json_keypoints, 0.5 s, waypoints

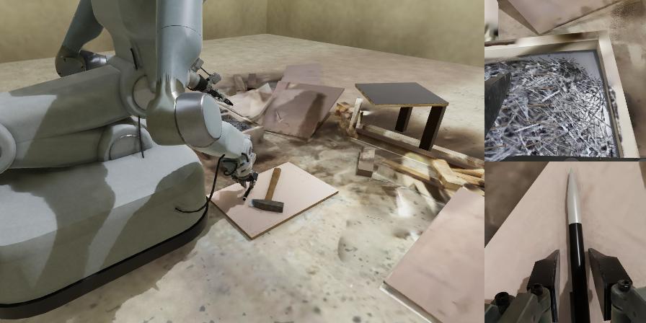R 244 -143 26, 45 31 -84, 57 -82 0, 23. L 415 226 226, 79 -9 -61, -14 -99 -3, 101. Camera -360 -881 685, 53 69 -50, 79 -61 0
{"right": {"points": [190.2, -180.0, 127.0, 231.6, -125.7, 26.1, 255.9, -160.8, 26.2]}, "left": {"points": [320.3, 236.9, 298.8, 406.9, 165.6, 224.6, 423.5, 285.9, 227.8]}}

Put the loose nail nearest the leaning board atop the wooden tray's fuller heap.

{"right": {"points": [231.2, -235.2, 250.0, 289.4, -197.7, 149.6, 300.4, -240.0, 149.7]}}
